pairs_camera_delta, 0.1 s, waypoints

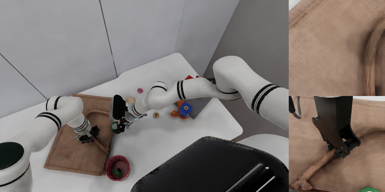R -131 139 763, -54 44 71, -4 -86 51, 41. L -233 192 749, -1 50 86, 74 -58 34, 12. Camera 776, 0 -51 -86

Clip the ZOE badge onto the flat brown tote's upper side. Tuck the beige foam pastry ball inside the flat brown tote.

R: position x=-18 y=-4 z=-3 rotation rx=+0.3 ry=+0.0 rz=-0.2 grip=-11 | L: position x=+13 y=+2 z=-1 rotation rx=-0.4 ry=+0.2 rz=-0.1 grip=-10
